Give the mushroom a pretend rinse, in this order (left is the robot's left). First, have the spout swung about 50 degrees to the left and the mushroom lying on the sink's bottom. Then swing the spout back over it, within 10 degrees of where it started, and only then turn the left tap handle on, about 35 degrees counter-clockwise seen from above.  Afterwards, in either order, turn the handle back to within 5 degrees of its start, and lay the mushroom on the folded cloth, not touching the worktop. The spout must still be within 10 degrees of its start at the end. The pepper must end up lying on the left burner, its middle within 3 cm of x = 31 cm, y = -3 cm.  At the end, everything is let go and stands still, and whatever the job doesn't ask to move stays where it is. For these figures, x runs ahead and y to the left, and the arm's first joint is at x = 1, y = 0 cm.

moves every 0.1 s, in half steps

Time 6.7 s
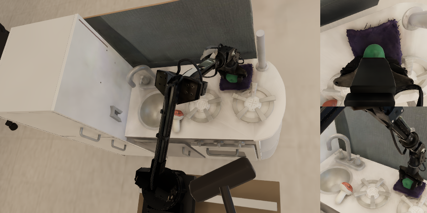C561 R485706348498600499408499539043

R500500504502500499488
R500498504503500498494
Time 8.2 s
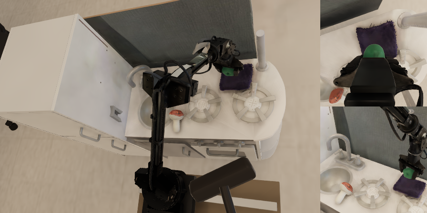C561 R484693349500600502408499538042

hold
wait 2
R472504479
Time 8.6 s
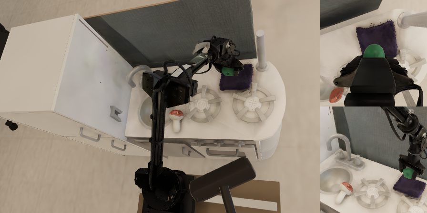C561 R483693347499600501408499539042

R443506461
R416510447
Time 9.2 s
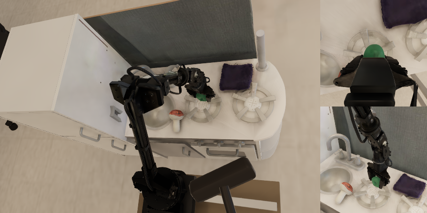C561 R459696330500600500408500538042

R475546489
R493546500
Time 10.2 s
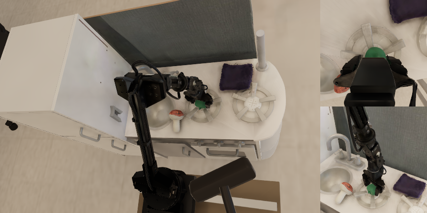C561 R457705328500600500408500540051

hold
hold
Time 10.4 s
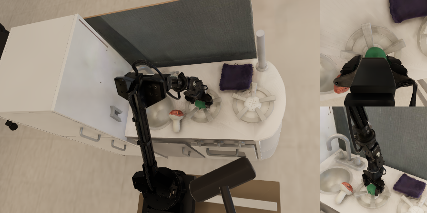C561 R457705328500600500408500539051

hold
hold
R499464498
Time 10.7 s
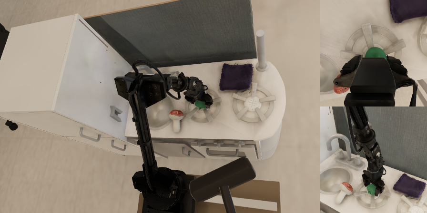C561 R457705328500600501408500539051

R500428500
R495390499502496499494
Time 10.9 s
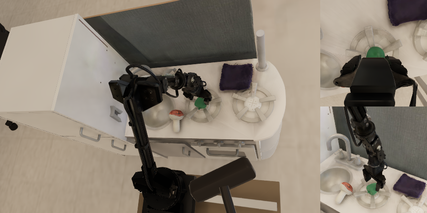C561 R457697329500600502408499539050

R485374486499496498494
R477370481499492498495
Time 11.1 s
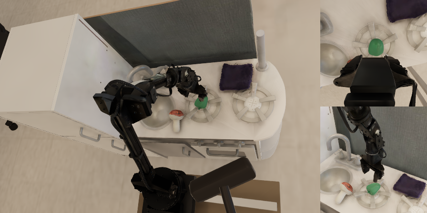C561 R455684328500600501407499537045

R474370478499492498500
R453406463497486499500
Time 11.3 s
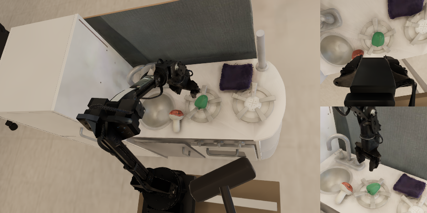C561 R451672326499600500406499533044

R433440449497478499500
R424500440493476500500
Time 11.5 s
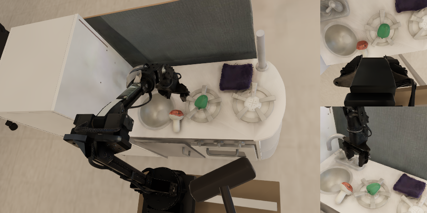C561 R444669320499600498403500526044

R425542442495476499500
R444586456495482499500
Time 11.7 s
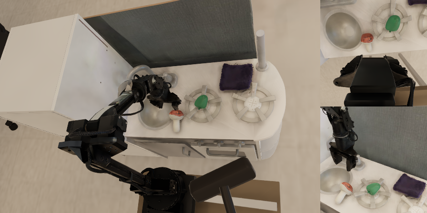C561 R438674316500600499402500518044

R464612470495488499500
R477612469490494499500
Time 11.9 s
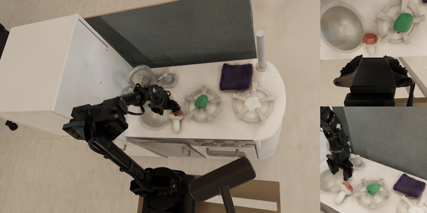C561 R435686314500600499401501514044

R480598470490496499500
R491556480493496500500
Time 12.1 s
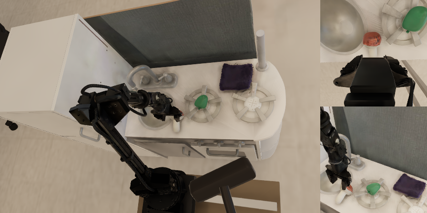C561 R433694313501600496401501513044

R496518486493498500500
R500500496
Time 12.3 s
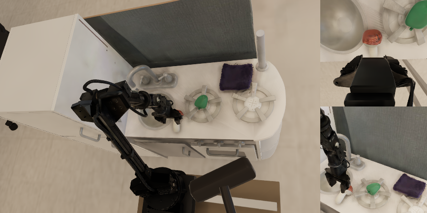C561 R433695312501600495401501513044

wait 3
R498524501
R500550504
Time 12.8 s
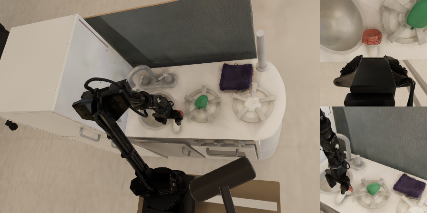C561 R433698311501600494401502513044

R501556502
R500546504500498500500
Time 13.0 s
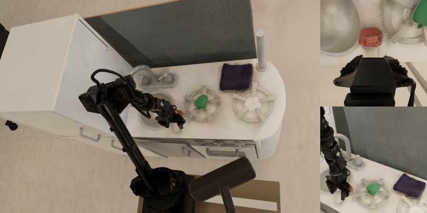C561 R433704310501600492401502513044

R500538507502498499494
R499536505500498500494
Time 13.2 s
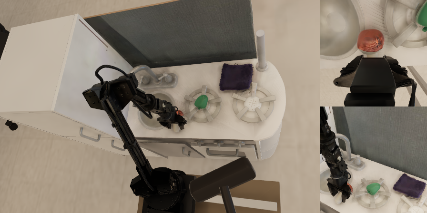C561 R433707310501600492401502512040

R500522507501500502488
R499508505503500501488
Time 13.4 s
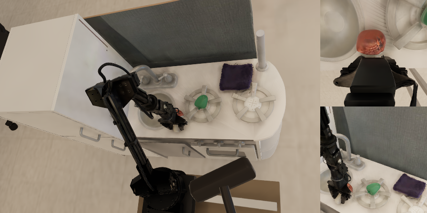C561 R433709310501600492401502512032

R500502507503500501488
R501502506502502499488
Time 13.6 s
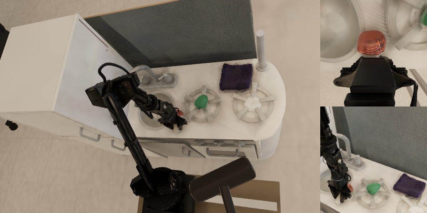C561 R433709310501600492401502512023

R501502506502500499488
R500500507503500501488
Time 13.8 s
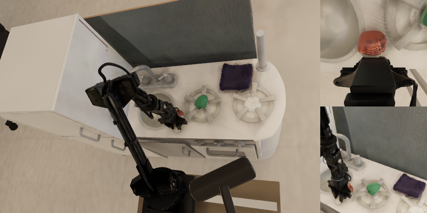C561 R433709310501600492401502512015

R500500504500500500491
R501500502500500500492
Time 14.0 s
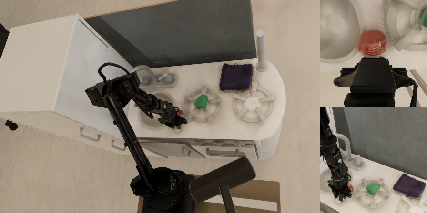C561 R433709311501600493401502512014

R499500503500500500495
R500500500500500500495
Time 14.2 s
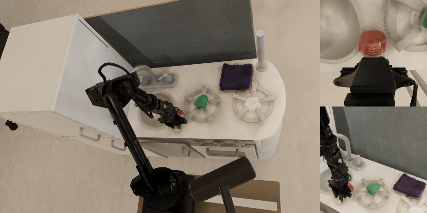C561 R433709311501600493401502512014

R501472497500500500504
R500446493
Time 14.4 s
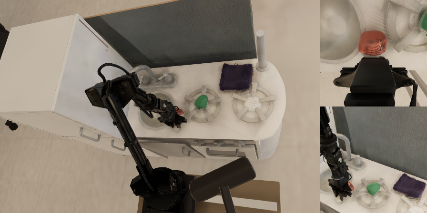C561 R433707312501600495401501512014

R495432499
R491430501
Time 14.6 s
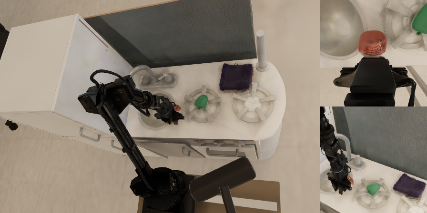C561 R432700313501600495401501512014

R493456500
R497484495
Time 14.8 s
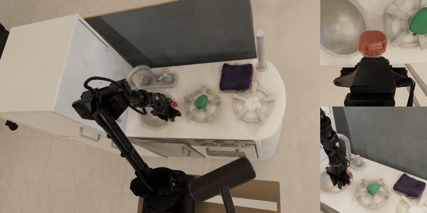C561 R431697314500600497401501512014

R500498488
R500496488
R500496488
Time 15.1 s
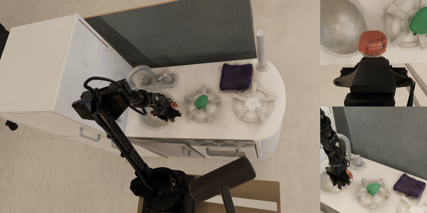C561 R431697314500600496401501512014

R500498488
R500498496
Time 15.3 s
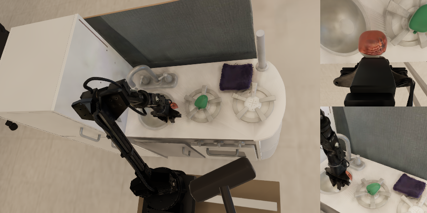C561 R431697313500600495401501512014

R500498496
hold
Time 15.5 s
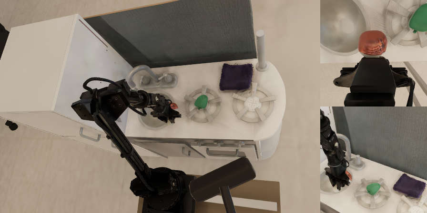C561 R431696313500600495401501512014

hold
hold
R470510520503500501500
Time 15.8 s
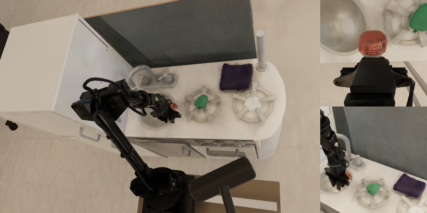C561 R431696313501600495401501513014

R442520540505500501500
R414532559507496500500
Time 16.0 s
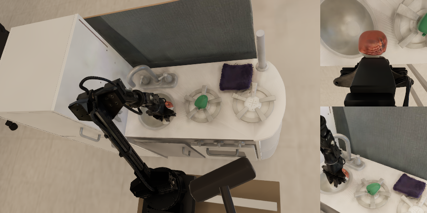C561 R424698317500600497401501513014

R398542571510498501500
R421566551507496500500
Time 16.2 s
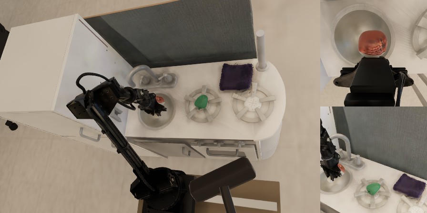C561 R415703324500600500401500514014

R451584531503494501500
R479588512
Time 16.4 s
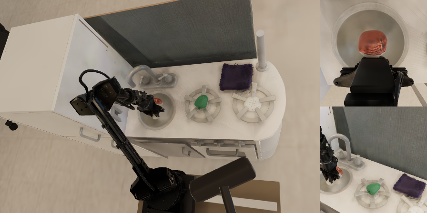C561 R412711325501600498401501512014

R493584508
R497564506
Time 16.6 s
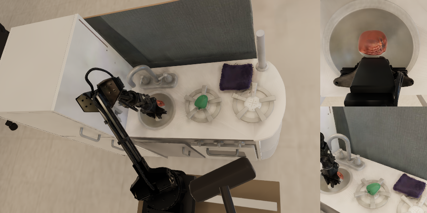C561 R412718325501600498401501512014

R497548506
R496526509504500502526
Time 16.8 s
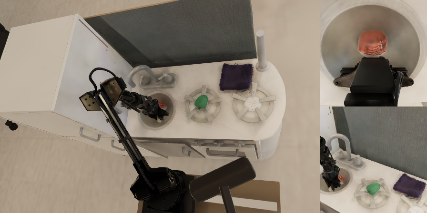C561 R412722325501600498401501513019

R498512508503500501526
R496504509505498501516
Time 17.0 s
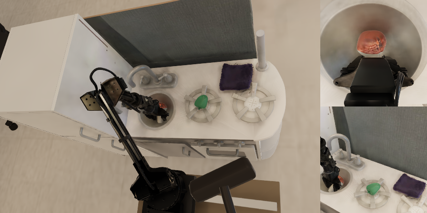C561 R411722325501600498401501513038

R496504509
R497506506
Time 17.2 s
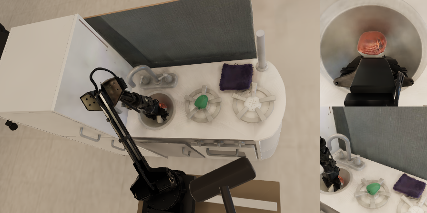C561 R411722325501600499401501513039

R499506505
R499504505
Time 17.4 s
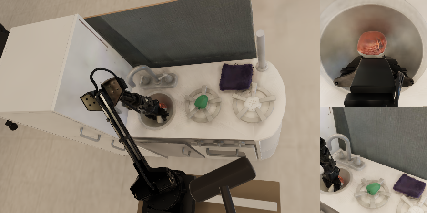C561 R411723325501600499401501512039

R498502504
R498500504
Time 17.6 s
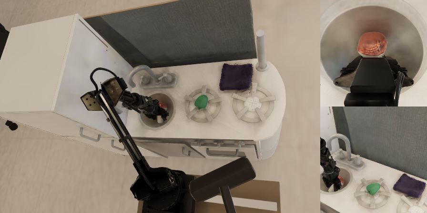C561 R411723326501600500401501512039

R498500504
hold
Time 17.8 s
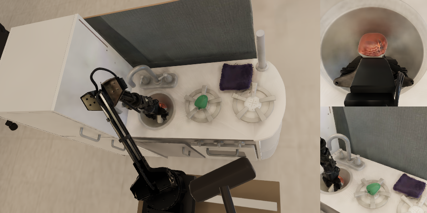C561 R411723326500600500401500512039

hold
hold
R500464500
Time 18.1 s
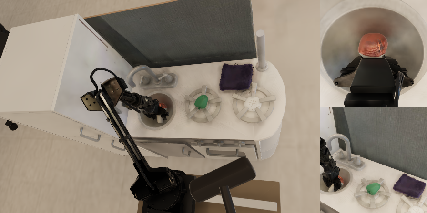C561 R411722326500600501401500512039

R502428499
R500390507500506500500
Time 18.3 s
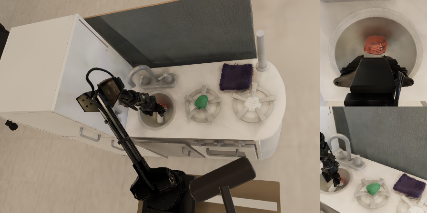C561 R410714328499600502401499512039

R503372505497510499500
R500370521500524500500
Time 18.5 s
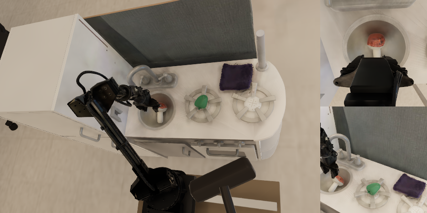C561 R409702329499600501401499517039

R499372535500538500500
R497374543500542500500
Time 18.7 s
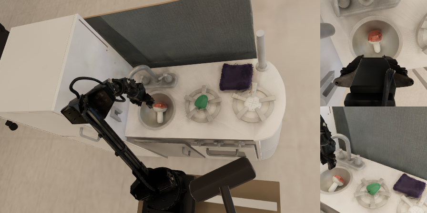C561 R409690330500600498405501530039

R496374553504546500500
R495384559504544500500
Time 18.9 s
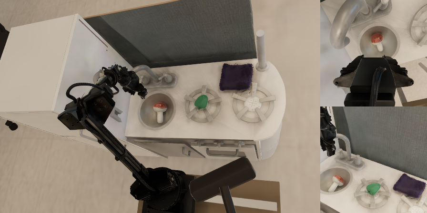C561 R407678336500600499411501545039

R490396559503538501500
R479440568500524500500
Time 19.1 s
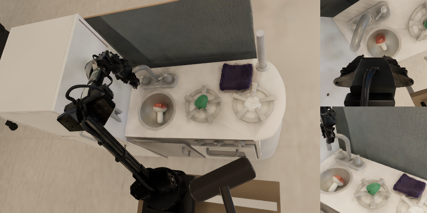C561 R405668343499600500416499554039

R469478578502512499500
R479528551499506498500
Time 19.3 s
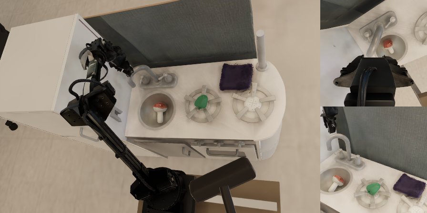C561 R402667351498600502418497557039

R491562521495504499500
R512554493496490498500
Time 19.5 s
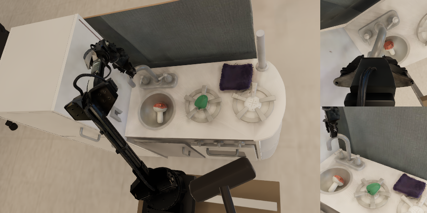C561 R401672352499600500417499556039

R525538476499478498500
R541518460497464499500
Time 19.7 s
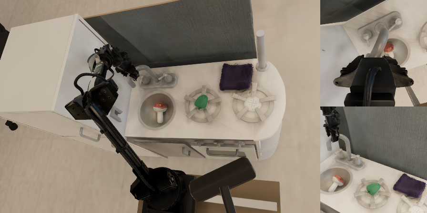C561 R403676350499600501411499545039

R550502455497454499500
R560496463499456498500
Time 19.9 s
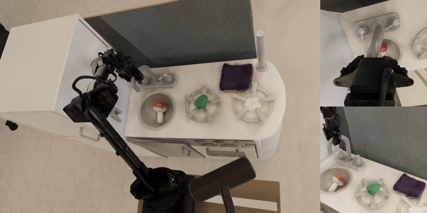C561 R407677346500600501404499527039

R561496474499458498500
R540496486497478499500
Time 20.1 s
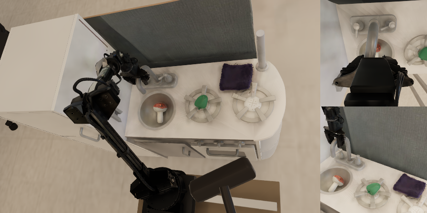C561 R412677344500600501401500513039

R521498492
R510498494
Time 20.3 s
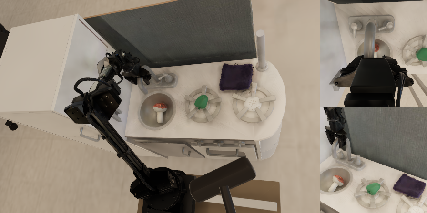C561 R413677344500600500401500512039

R509498495
R508500493
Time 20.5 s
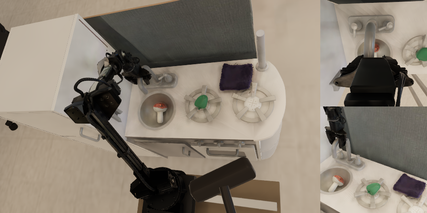C561 R413676344500600500401500512039

R508498493
R507498496
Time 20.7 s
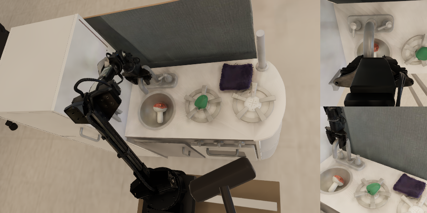C561 R414676343500600500401500513039

R505500497
hold
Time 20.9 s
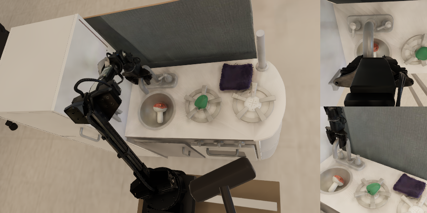C561 R414676343500600500401500513039

hold
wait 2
R496470505
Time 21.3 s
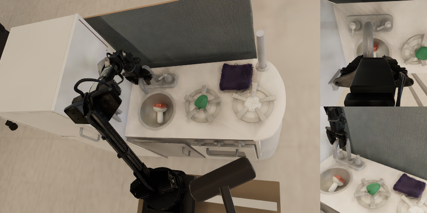C561 R414676343500600500401500513039

R488442507
R473442537497486502500
